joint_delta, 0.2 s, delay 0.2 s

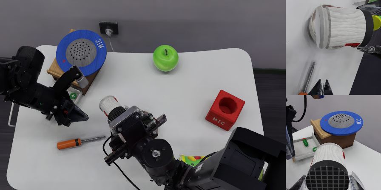R joints 59 114 33 67 23 -2, 290 42 147, 79 56 -25, 60 -79 10, 48. L joints -9 104 62 -43 44 41, 300 134 132, -9 -71 -70, -75 -42 52, 2. Camera 7 0 865, 43 -2 -90, 0 -100 2

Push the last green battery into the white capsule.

R500500500500500500490 L510539574434389677507
